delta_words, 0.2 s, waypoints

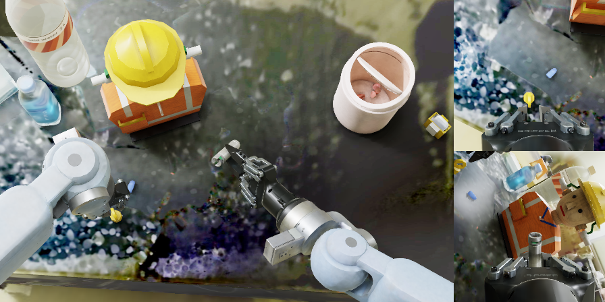R 2 1086 347, -60 35 72, 12 -85 51, 20. L -213 1149 252, 1 100 2, 91 -2 42, 20. Camera 1231, 0 95 31, 100 0 0

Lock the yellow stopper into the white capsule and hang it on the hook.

R up 3 away 3 tipaway 7 ccw 2 tipright 6 close 20 L left 8 down 3 away 3 tipnear 1 ccw 1 tipleft 1 open 1
